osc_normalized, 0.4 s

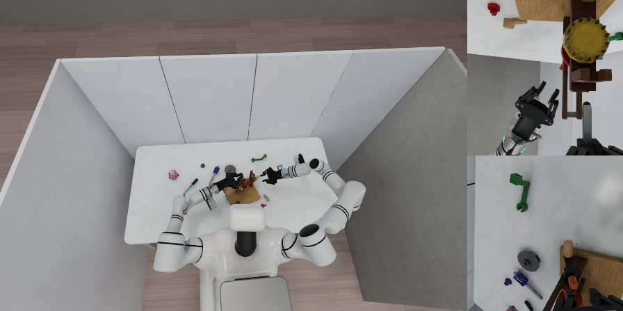R 396 -153 147, 18 64 -75, -80 -34 -49, 24. L 384 -25 212, 45 -89 -5, 89 46 -3, 9. Camera -120 43 1356, 48 -3 -88, -4 -100 1

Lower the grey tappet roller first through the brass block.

[0.000, 0.000, 0.000, 0.000, 0.000, 0.000, 0.23, 0.016, -0.074, 0.009, -0.032, -0.061, -0.039, 1.00]
